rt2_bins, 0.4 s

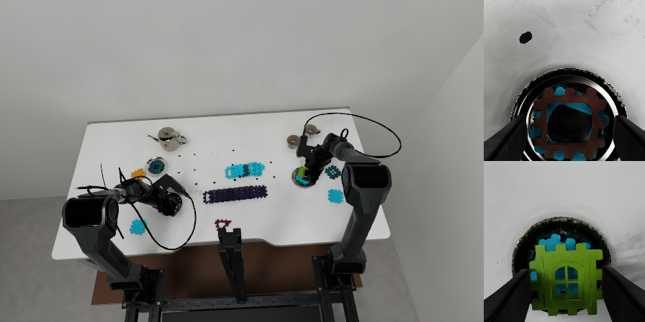R 361 -279 50, 11 27 -96, 94 -35 1, 52. L 284 247 23, 20 -22 -96, -73 -69 1, 67. Camera -161 -19 1024, 52 -1 -86, -7 -100 -2

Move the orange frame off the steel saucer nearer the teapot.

0 88 128 129 129 136 126 142 128 128 128 128 127 128 142
